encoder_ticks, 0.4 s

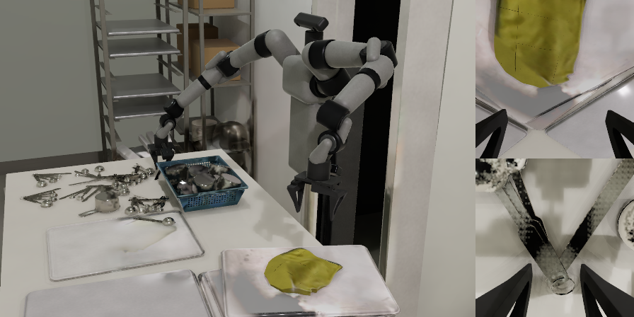R joints -48 54 -69 -57 -11 -6 -50, 419 -454 12, 0 -6 -100, 100 2 0, 42. L joints -53 101 -59 -86 -56 -62 -20, 249 554 228, 6 6 -100, -62 79 0, 89. Camera 873 1698 840, -32 -88 -34, -94 34 0
1497,2660,1261,1404,1926,1977,1480,42,1449,3198,1375,1071,1408,1347,1817,89

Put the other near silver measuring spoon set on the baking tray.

1499,2662,1259,1400,1927,1979,1489,35,1449,3198,1375,1071,1408,1347,1817,90
